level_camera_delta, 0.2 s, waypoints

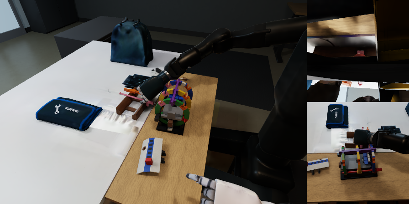R -53 530 663, -58 74 35, -46 7 -89, 20, tips 9 94 176, 9 135 188, -6 89 119, -24 94 123, -44 99 121. L 100 422 221, -60 49 63, -71 -69 -14, 38, tips -14 97 176, -12 157 180, 3 103 116, 23 104 115, 41 111 118. Camera 570, 0 63 77, 100 0 0

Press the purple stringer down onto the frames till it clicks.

R503507501501499499505t500501500i500500500r500500500 L500500500500500500504t500501500i500499500
